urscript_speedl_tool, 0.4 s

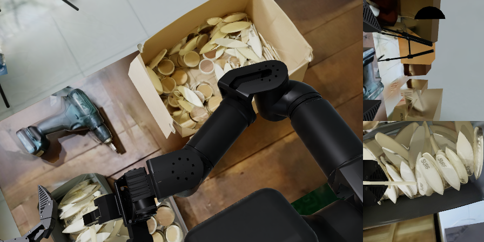R -223 923 -52, -54 81 -23, -79 -58 -19, 5. L -359 786 27, -21 26 94, 97 -3 23, 108. Camera 1025, 0 98 21, 100 0 0

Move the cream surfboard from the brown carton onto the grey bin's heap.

speedl(in_tool([-0.001, -0.006, 0.006, 0.00, 0.00, 0.00]), a=5) # right
rq_move(255) # right
speedl(in_tool([0.000, 0.000, 0.000, 0.00, 0.00, 0.00]), a=5) # left
rq_move(0) # left
